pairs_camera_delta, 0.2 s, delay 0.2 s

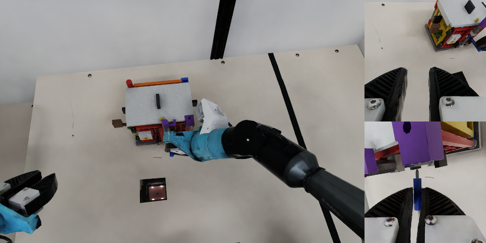R -20 67 618, -60 15 79, 79 29 55, 9. L -267 112 485, 35 -37 86, 94 11 -33, 23. Camera 686, 0 -42 -91

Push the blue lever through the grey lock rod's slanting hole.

R: position x=-8 y=+0 z=-8 rotation rx=+0.4 ry=-1.6 rz=-1.1 grip=-9 | L: rotation rx=+0.1 ry=+0.0 rz=+0.0
